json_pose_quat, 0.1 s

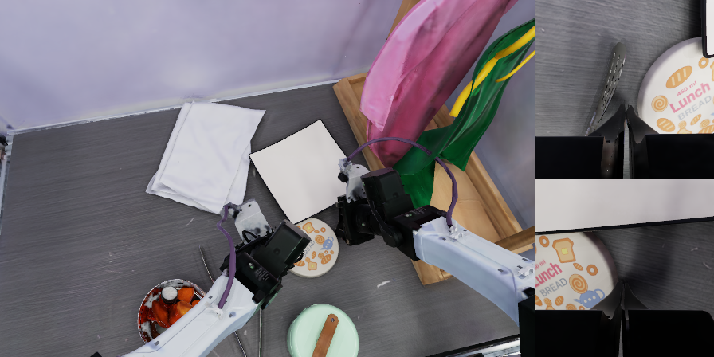R 332 -210 18, 43 32 -85, 18 -95 -26, 0. L 304 -46 25, 51 -12 -85, 17 -96 23, 0. Camera 147 2 769, 42 -10 -90, -22 -98 0
{"right": {"position": [0.332, -0.210, 0.018], "rotation": [0.150, -0.959, -0.057, -0.234], "gripper": 0.000}, "left": {"position": [0.304, -0.046, 0.025], "rotation": [0.092, 0.956, 0.114, 0.254], "gripper": 0.000}}

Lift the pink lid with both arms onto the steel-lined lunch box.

{"right": {"position": [0.334, -0.210, 0.019], "rotation": [0.146, -0.959, -0.053, -0.239]}, "left": {"position": [0.307, -0.048, 0.027], "rotation": [0.094, 0.954, 0.119, 0.260]}}
